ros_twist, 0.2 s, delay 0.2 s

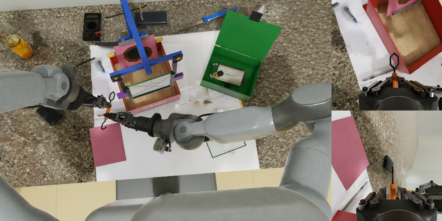R 353 186 112, 33 88 -36, 13 33 93, 27. L 390 186 114, 4 -36 -93, -25 -91 33, 11. Camera 129 1 1044, 24 -2 -97, -7 -100 0

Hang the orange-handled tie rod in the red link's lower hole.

right_twist: {linear: {x: 0.006, y: 0.011, z: -0.004}, angular: {x: 0.00, y: 0.00, z: 0.00}}
right_gripper: {position: 0.026}
left_twist: {linear: {x: 0.000, y: 0.000, z: 0.000}, angular: {x: 0.00, y: 0.00, z: 0.00}}
left_gripper: {position: 0.000}
